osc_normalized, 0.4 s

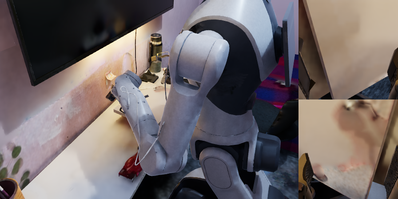R 315 -235 111, 22 49 -84, 8 -87 -48, 85. L 325 39 106, 18 -50 -85, -14 -86 48, 86. Camera -160 763 772, 41 -71 -57, -87 -50 0

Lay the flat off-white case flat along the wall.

[0.008, 0.044, -0.126, -0.001, -0.004, -0.001, -0.41, 0.001, -0.055, -0.123, -0.003, -0.004, 0.001, -0.41]
